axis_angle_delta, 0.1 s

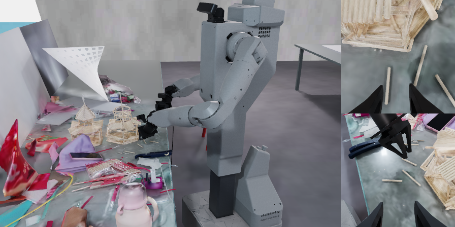R 336 -232 127, 60 65 -47, 74 -67 1, 39. L 480 -109 53, 20 -61 -77, -95 -31 0, 31. Camera 981 1692 881, -33 -88 -34, -94 35 0

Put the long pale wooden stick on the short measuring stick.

right position: 0.1 -0.2 0.0; rotation: -0.89 -0.27 0.37 0.2; gripper: 4.0
left position: 1.1 0.5 0.2; rotation: -0.07 -0.01 -1.00 1.4; gripper: 3.3
